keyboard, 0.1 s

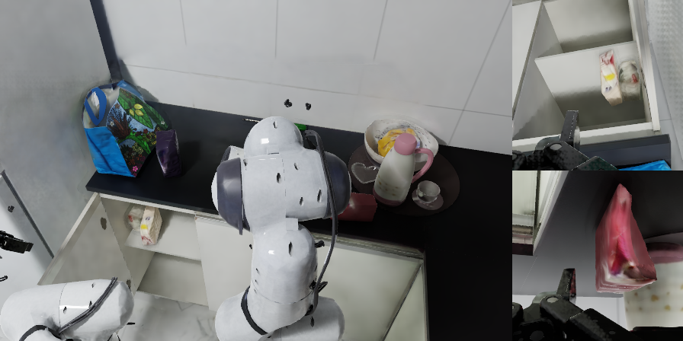R 197 964 832, 81 57 9, -11 0 99, 88. L -606 892 629, 19 88 43, -92 1 40, 88. Camera 1058, 0 71 70, 100 0 0

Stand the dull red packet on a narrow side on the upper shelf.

R> d6 e1
